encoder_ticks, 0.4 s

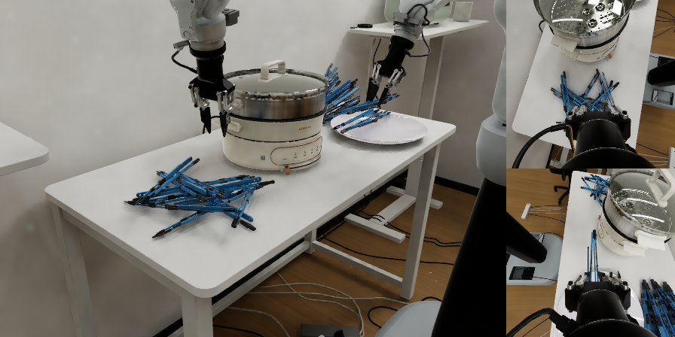R joints 56 36 -125 98 50 -1 -32, 443 -228 136, 11 44 -89, 99 -1 12, 24. L joints -62 -54 136 -84 -73 6 38, 527 320 172, 11 -20 -97, -97 -24 -6, 36. Camera -132 948 483, 61 -69 -40, -75 -66 0
2689,2455,630,3168,2613,2033,1680,24,1341,1433,3600,1095,1222,2113,2475,36

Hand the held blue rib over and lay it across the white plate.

2630,2445,638,3068,2595,2103,1648,0,1441,1455,3587,1243,1219,2073,2534,37
